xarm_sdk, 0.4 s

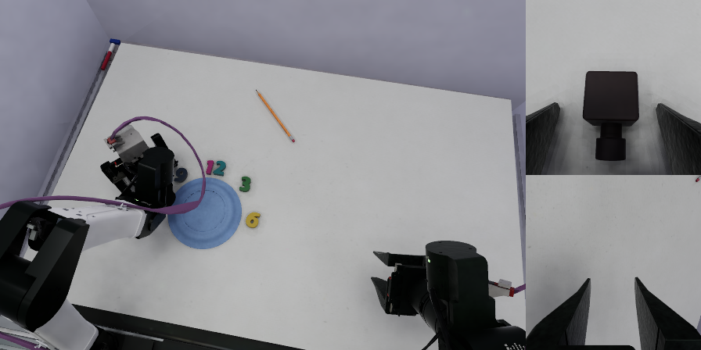R 249 -200 155, 47 7 -88, 88 11 47, 45. L 415 360 20, 64 69 -35, 73 -69 -3, 90. Camera 145 1 779, 36 7 -93, 19 -98 0
right.set_servo_cartesian([248.6, -200.1, 155.2, 152.0, -0.5, 97.2])
right.set_gripper_position(415)
left.set_servo_cartesian([414.8, 360.4, 20.1, -175.6, -69.1, 42.5])
left.set_gripper_position(829)

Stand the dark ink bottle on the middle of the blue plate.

right.set_servo_cartesian([248.7, -200.0, 155.3, 152.0, -0.5, 97.2])
right.set_gripper_position(411)
left.set_servo_cartesian([420.4, 359.5, 18.5, -180.2, -70.0, 45.8])
left.set_gripper_position(834)
